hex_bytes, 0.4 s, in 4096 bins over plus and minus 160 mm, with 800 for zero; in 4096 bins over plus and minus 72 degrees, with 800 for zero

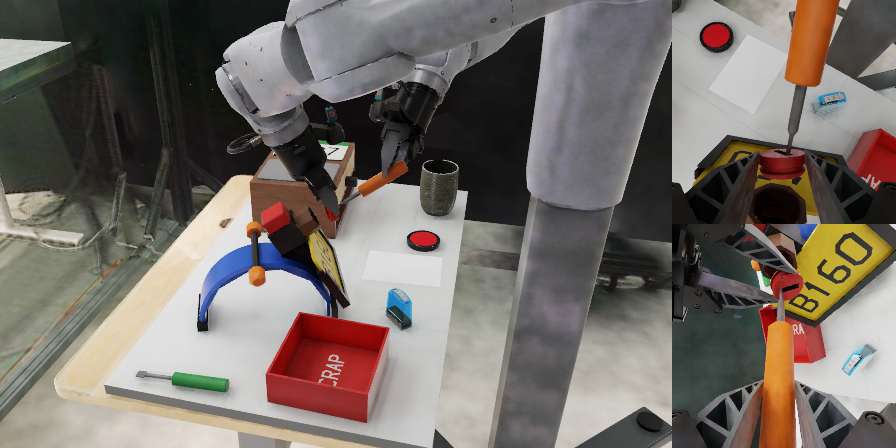R 84 430 921, -36 68 -64, 38 73 56, 20. L -12 485 908, 42 90 13, 32 -1 -95, 32. Camera 680, 0 49 87, 100 0 0

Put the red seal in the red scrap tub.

7FB804801861803868FFF7FA80E7F682682384FFFF
